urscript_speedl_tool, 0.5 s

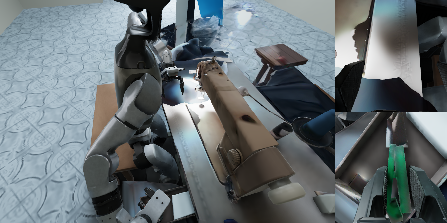R -34 610 65, 29 88 38, 79 0 -62, 22. L 25 500 505, 21 62 -75, -96 -1 -27, 82. Camera 587, 0 78 63, 100 0 0

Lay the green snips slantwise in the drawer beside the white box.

speedl(in_tool([-0.001, 0.000, 0.003, 0.00, 0.00, -0.01]), a=5) # right
rq_move(132) # right
speedl(in_tool([0.000, 0.000, 0.000, 0.00, 0.00, 0.00]), a=5) # left
rq_move(0) # left
